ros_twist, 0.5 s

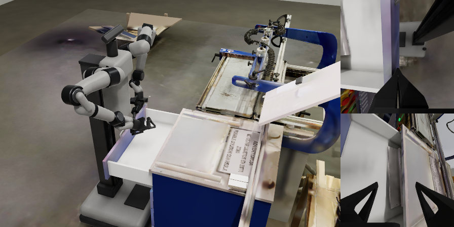R 219 -94 47, 41 66 -62, 82 2 57, 90. L 30 190 -65, 14 -32 -94, -99 -3 -14, 0. Camera 862 -1441 1166, -29 77 -56, 94 35 0

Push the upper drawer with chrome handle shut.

right_twist: {linear: {x: 0.000, y: 0.000, z: 0.000}, angular: {x: 0.00, y: 0.00, z: 0.00}}
right_gripper: {position: 0.090}
left_twist: {linear: {x: 0.055, y: 0.002, z: 0.001}, angular: {x: 0.01, y: -0.07, z: 0.00}}
left_gripper: {position: 0.000}
